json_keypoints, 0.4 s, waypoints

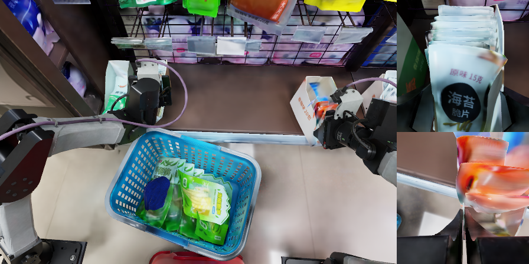R 374 -380 87, 71 27 -65, 29 -95 -9, 2. L 511 129 92, 95 9 -29, 8 -100 -4, 67. Camera 37 -68 710, 46 6 -89, 7 -100 -3
{"right": {"points": [288.8, -412.3, 164.8, 370.8, -369.3, 87.7, 377.0, -389.9, 85.8]}, "left": {"points": [396.9, 117.9, 126.7, 514.8, 85.8, 89.9, 507.7, 172.0, 93.6]}}

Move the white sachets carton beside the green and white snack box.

{"right": {"points": [299.2, -350.8, 162.6, 386.2, -319.2, 85.5, 390.1, -338.8, 84.5]}, "left": {"points": [392.2, 140.0, 123.6, 508.6, 102.4, 89.8, 506.4, 184.7, 90.9]}}
